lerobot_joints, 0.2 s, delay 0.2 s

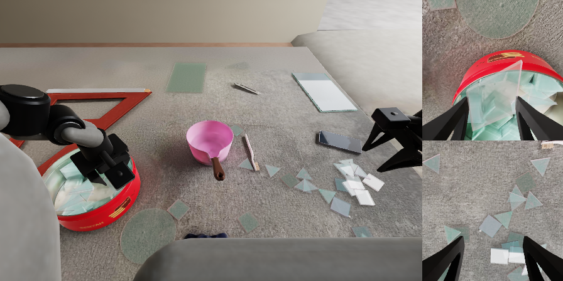R joints -57 99 -65 -113 21 -9 -65, 366 -321 233, -1 42 -91, 100 3 1, 59. L joints -71 85 -84 -114 -23 -19 -57, 361 298 173, 2 1 -100, -72 70 -1, 47. Torso joints 667. Base. Camera 62 59 603, 70 -1 -72, -1 -100 0
{"right_j1.pos": -56.7, "right_j2.pos": 98.7, "right_j3.pos": -64.9, "right_j4.pos": -112.8, "right_j5.pos": 21.5, "right_j6.pos": -9.5, "right_j7.pos": -64.9, "right_grip.pos": 66, "left_j1.pos": -70.7, "left_j2.pos": 84.6, "left_j3.pos": -84.2, "left_j4.pos": -114.5, "left_j5.pos": -23.4, "left_j6.pos": -18.5, "left_j7.pos": -57.3, "left_grip.pos": 52, "t1.pos": 666.9, "forward.pos": 0.0, "left.pos": 0.0, "turn_left.pos": 0.0}

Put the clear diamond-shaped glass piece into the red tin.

{"right_j1.pos": -56.7, "right_j2.pos": 98.7, "right_j3.pos": -64.9, "right_j4.pos": -112.8, "right_j5.pos": 21.5, "right_j6.pos": -9.5, "right_j7.pos": -64.9, "right_grip.pos": 67, "left_j1.pos": -69.0, "left_j2.pos": 85.7, "left_j3.pos": -81.5, "left_j4.pos": -107.1, "left_j5.pos": -20.3, "left_j6.pos": -21.9, "left_j7.pos": -56.7, "left_grip.pos": 45, "t1.pos": 666.9, "forward.pos": 0.0, "left.pos": 0.0, "turn_left.pos": 0.0}
